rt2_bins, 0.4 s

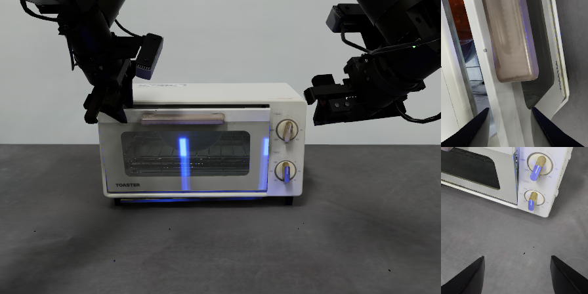R 235 -129 211, 75 29 -59, 37 -93 1, 44. L 376 174 193, 60 -17 -78, -75 21 -63, 28. Camera -343 30 339, 96 -2 -28, -2 -100 0

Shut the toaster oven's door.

0 128 128 128 128 128 128 124 129 129 151 129 128 128 173
